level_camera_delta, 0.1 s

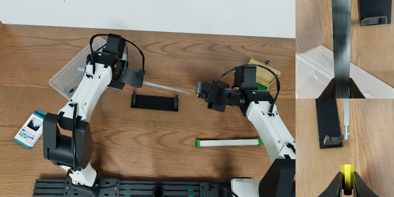R 218 764 353, -54 74 40, 22 -34 92, 13. L -91 761 426, 9 94 34, -22 35 -91, 14. Camera 933, 1 91 41, 100 -2 0

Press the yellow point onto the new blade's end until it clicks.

R493504501499500500487 L500500500500500500486
